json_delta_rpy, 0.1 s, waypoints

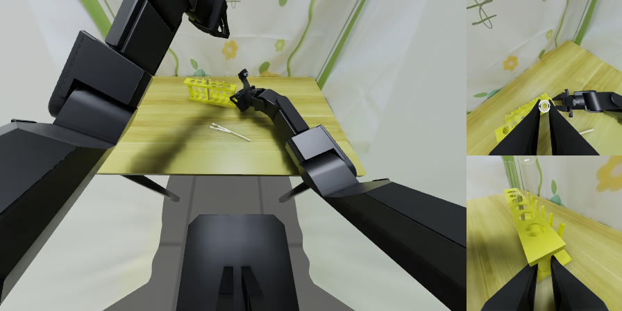R 733 21 44, 61 69 -38, 75 -66 0, 20. L 741 49 263, 54 -51 -67, -69 -73 0, 13. Base. Camera 217 26 426, 49 -1 -87, 0 -100 1

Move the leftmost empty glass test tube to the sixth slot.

{"right": {"rotation": {"roll": 0.5, "pitch": -0.3, "yaw": -0.5}, "grip": 0.14}, "left": {"position": {"x": -0.3, "y": -2.7, "z": -17.7}, "rotation": {"roll": 0.5, "pitch": 0.0, "yaw": 0.0}, "grip": 0.08}, "base": {"forward": -0.3, "left": 0.0, "turn_left": 0.0}}
